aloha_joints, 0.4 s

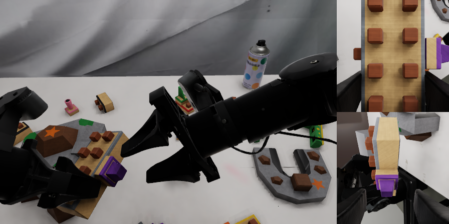R joints 30 90 -53 77 58 -16, 207 32 215, -13 89 -43, -9 -44 -89, 53. L joints -22 62 -39 -33 50 14, 189 131 188, 26 -52 -81, -37 -83 41, 63. Camera 27 -15 471, 73 4 -68, 0 -100 -5
[-0.392, 1.090, -0.674, -0.578, 0.865, 0.249, 0.63, 0.523, 1.573, -0.928, 1.346, 1.006, -0.274, 0.53]

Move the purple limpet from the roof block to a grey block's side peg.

[-0.392, 1.090, -0.674, -0.578, 0.865, 0.249, 0.52, 0.527, 1.581, -0.942, 1.360, 1.010, -0.290, 0.54]
